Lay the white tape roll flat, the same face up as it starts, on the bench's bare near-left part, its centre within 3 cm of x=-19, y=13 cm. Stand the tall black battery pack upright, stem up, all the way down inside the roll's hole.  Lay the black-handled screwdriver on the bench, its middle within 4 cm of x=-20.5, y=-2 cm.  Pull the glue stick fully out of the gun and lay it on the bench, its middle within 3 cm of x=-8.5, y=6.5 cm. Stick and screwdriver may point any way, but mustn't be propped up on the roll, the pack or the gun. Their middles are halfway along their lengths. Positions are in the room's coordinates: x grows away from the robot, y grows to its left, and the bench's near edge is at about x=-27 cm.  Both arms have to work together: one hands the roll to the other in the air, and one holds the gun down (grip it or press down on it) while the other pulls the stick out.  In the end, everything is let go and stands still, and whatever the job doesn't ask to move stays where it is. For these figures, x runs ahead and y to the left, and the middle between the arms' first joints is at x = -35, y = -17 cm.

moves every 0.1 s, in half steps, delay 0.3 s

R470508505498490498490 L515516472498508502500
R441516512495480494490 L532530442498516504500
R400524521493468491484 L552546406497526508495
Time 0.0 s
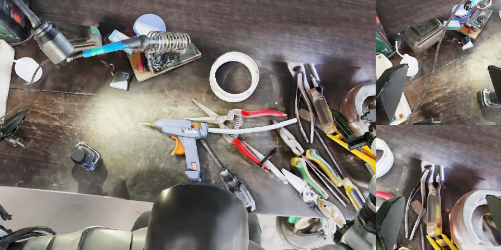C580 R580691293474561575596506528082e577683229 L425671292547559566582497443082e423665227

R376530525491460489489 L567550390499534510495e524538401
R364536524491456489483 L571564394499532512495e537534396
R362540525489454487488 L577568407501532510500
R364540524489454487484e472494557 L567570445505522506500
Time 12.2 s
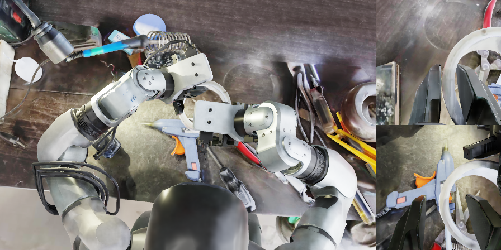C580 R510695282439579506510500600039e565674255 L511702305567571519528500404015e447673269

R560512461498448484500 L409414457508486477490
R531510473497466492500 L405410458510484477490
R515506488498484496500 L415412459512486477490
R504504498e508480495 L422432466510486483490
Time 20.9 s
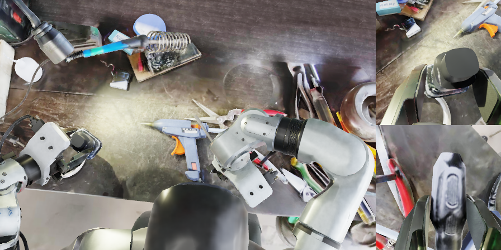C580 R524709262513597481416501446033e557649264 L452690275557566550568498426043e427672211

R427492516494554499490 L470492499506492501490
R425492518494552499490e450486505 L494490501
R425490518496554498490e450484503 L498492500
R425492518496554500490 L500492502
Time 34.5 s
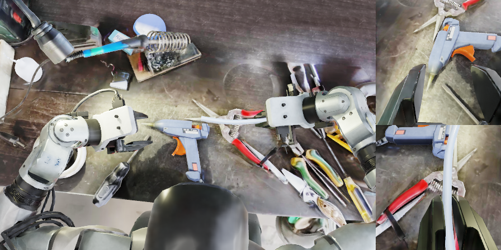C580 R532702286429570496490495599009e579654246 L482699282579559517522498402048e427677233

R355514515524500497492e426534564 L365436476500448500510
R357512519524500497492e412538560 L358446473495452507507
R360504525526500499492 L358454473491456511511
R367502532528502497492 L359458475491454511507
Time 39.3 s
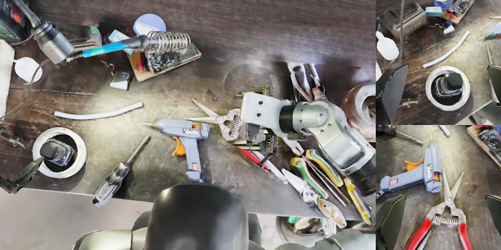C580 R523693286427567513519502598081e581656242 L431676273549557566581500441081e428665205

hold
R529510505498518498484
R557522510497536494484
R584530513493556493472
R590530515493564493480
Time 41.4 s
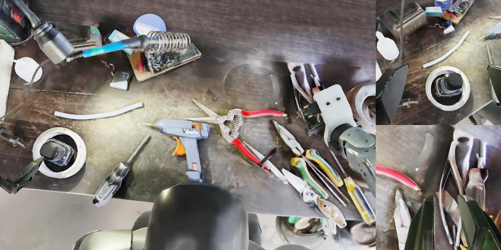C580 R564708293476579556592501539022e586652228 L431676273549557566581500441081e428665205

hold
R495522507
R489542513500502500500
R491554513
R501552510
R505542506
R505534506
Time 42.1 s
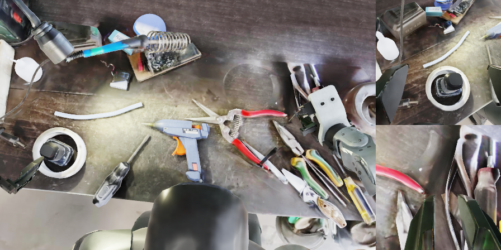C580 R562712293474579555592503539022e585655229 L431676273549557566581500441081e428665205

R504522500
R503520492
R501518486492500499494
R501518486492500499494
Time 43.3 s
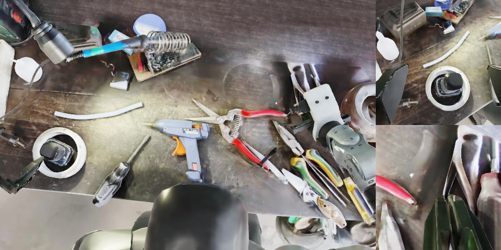C580 R562717297475576559592500538001e585660231 L431676273549557566581500441081e428665205

R505514487494502499500
R507516487492502497500
R505516485492500497500
R505516485492500497500
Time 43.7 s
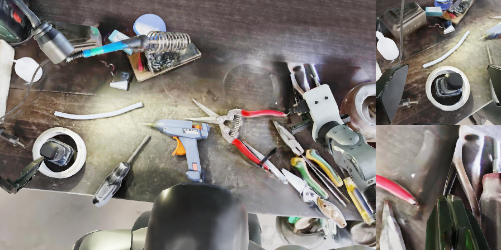C580 R562717297475576560592501538000e585660231 L431676273549557566581500441081e428665205

R505516487494500499500
R505516487494502499500
R505514487494502499500
R505514487494502497500
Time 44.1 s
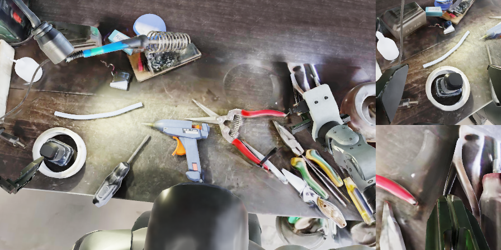C580 R562717297475576559592500538000e585660231 L431676273549557566581500441081e428665205

R505516485492500499500
R506516485492502497500
R506516485492502499500
R505516487492502497500
R505516487492500497500
R506516485492500497500
R505514487494502499500
R505514487494502499500
R502490500492502497509
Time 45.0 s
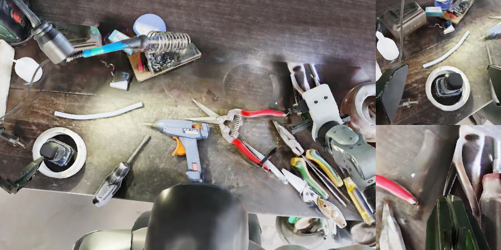C580 R562717297475577559592500539000e585660231 L431676273549557566581500441081e428665205

R501468514490502497509
R498470540481504494525
R494474573481506494520
R499504566481506492515
R519530546485508490506
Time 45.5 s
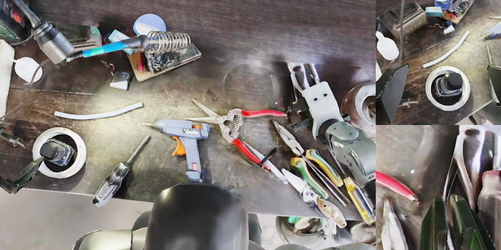C580 R562716297477581554592500538010e584660234 L431676273549557566581500441081e428665205

R521536526493506493500
R512526521502504496500
R505516508
R499500512
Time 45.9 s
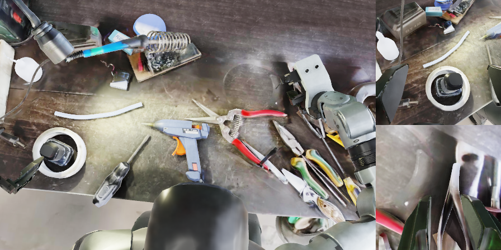C580 R560718307481587545593502536029e578662247 L431676273549557566581500441081e428665205

R500502504502500498492
R500500504502500498492
R498500502502498500484
R496500502500498500485
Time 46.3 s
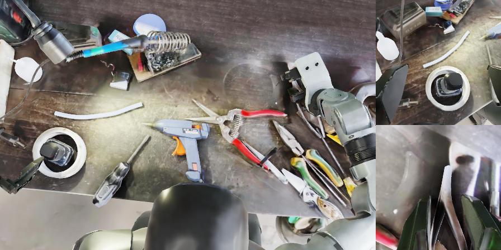C580 R561720308482587545594501535029e577663248 L431676273549557566581500441081e428665205

R496500502500498500486
R498502500500500500492
R498500500500500500492
R498500500500500500492
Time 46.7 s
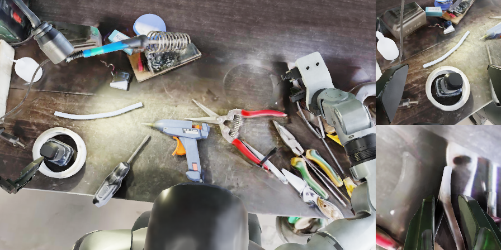C580 R562720308482587546594500535023e577663248 L431676273549557566581500441081e428665205

hold
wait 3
R500500500500506500490
R502498500500514500490
R504496500500522500490
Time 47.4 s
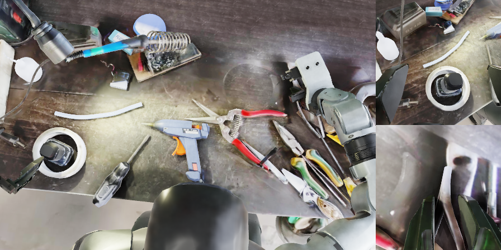C580 R562720308483587546594500535023e577663248 L431676273549557566581500441081e428665205

R506496497500524502490
R506496497500524502490
R506498497500522502490
R506500497500522500490
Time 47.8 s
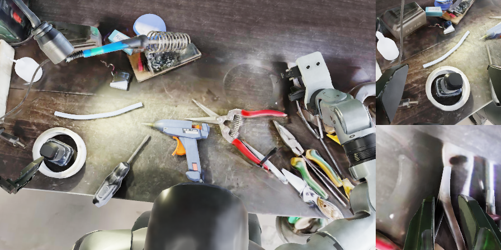C580 R562720309487587548596500528023e577664248 L431676273549557566581500441081e428665205

R506500497500522500490
R504500498498516500490
R502500498498508500490
R502500496498504500514
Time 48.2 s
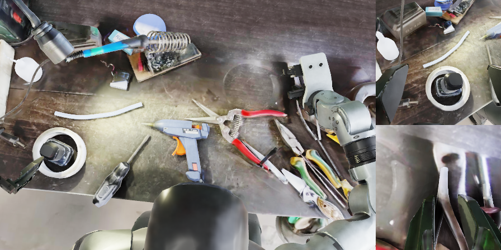C580 R563720309493586550599500515022e577665247 L431676273549557566581500441081e428665205

R502500496498502500510
R500500498498500502507
R496500496
R496500498
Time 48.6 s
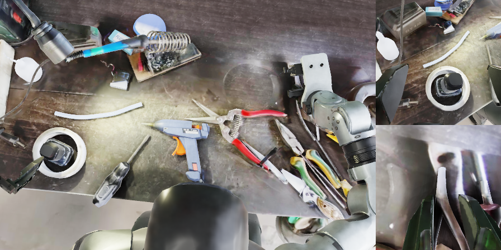C580 R564720308496587550600499510027e577666247 L431676273549557566581500441081e428665205

hold
hold
hold
hold
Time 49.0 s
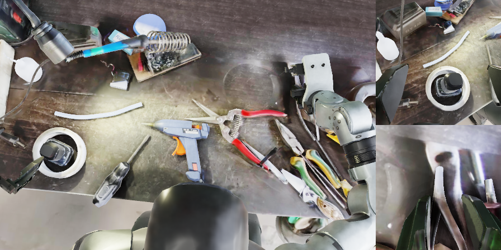C580 R564720308495587549600500509031e577666247 L431676273549557566581500441081e428665205

hold
R500464496
R499430492502500500500
R503384486518498502517
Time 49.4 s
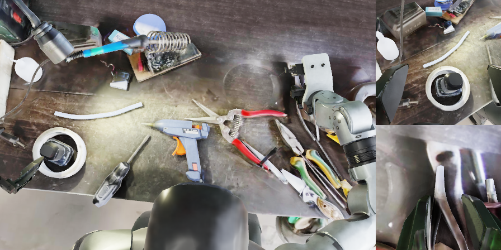C580 R564720308495587549600500510031e577666247 L431676273549557566581500441081e428665205

R505354487537496504517
R500362484541492506540
R491378487541490508536e527472433
R490418501531494507523e514490460
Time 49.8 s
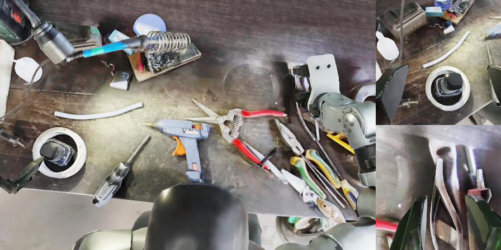C580 R565710304495587549599500511042e579662244 L431676273549557566581500441081e428665205

R493442513523496504506
R500460518516500500500
R507474513512502499500
R507476513510504499500
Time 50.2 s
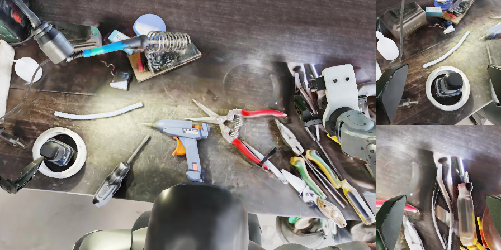C580 R565696299489579561599501516081e584657234 L431676273549557566581500441081e428665205

R508478515510504499500
R507484511508504499500
R505490508
R504494504
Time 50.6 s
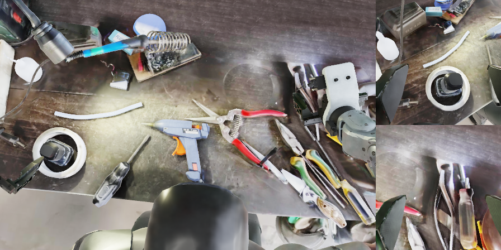C580 R564694300488577563599501517081e585656234 L431676273549557566581500441081e428665205

hold
hold
hold
hold
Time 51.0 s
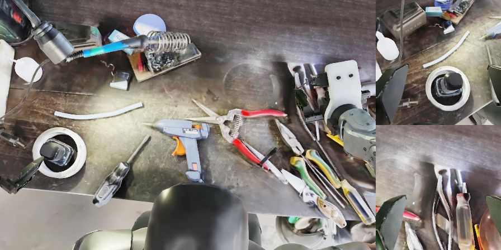C580 R564692301489575565599501516081e585656233 L431676273549557566581500441081e428665205

hold
hold
hold
hold
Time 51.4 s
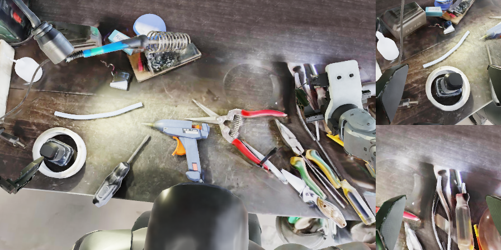C580 R565692301489575565599501515081e585656233 L431676273549557566581500441081e428665205

hold
hold
hold
hold
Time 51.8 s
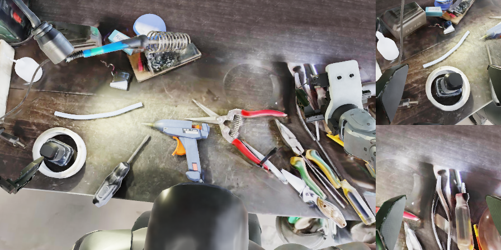C580 R565692301489575565599501515081e585656233 L431676273549557566581500441081e428665205

hold
hold
hold
hold
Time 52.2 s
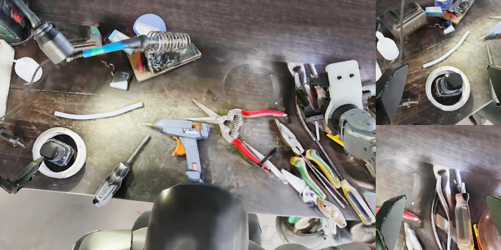C580 R565692301489575565599501515081e585656233 L431676273549557566581500441081e428665205

done
